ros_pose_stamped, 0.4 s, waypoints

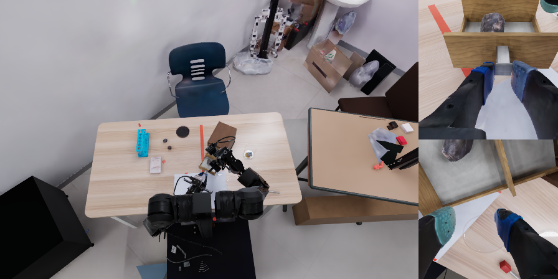R 290 -82 122, 14 9 -99, 64 -77 2, 34. L 256 -5 90, 84 -49 -22, -50 -86 0, 14. Camera -188 -4 1346, 46 -3 -89, -7 -100 -1
right_pose: {position: {x: 0.2900, y: -0.0823, z: 0.1220}, orientation: {x: -0.937, y: -0.339, z: -0.083, w: 0.018}}
right_gripper: {position: 0.0343}
left_pose: {position: {x: 0.2562, y: -0.0051, z: 0.0902}, orientation: {x: 0.753, y: -0.202, z: 0.605, w: 0.163}}
left_gripper: {position: 0.0138}

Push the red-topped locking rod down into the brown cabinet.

right_pose: {position: {x: 0.2271, y: -0.1802, z: 0.0974}, orientation: {x: -0.852, y: -0.522, z: -0.043, w: 0.006}}
right_gripper: {position: 0.0340}
left_pose: {position: {x: 0.3074, y: -0.0350, z: 0.0902}, orientation: {x: 0.751, y: -0.203, z: 0.607, w: 0.165}}
left_gripper: {position: 0.0000}
